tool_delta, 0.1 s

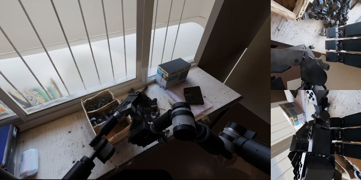R 77 620 384, 17 10 98, 91 -39 -12, 12, tips -113 -68 128, -102 -101 119, -65 -103 115, -43 -121 112. L 75 597 401, 62 71 -35, 14 33 93, 32, tips -114 67 129, -102 104 129, -78 123 129, -55 141 122. Base. Camera 779, 0 71 71, 100 0 0

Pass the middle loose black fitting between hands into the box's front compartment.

R500500500500500500499t500500500i500499500m500500500r500500500 L499501499500500500499t500500500r500500500 B500500500
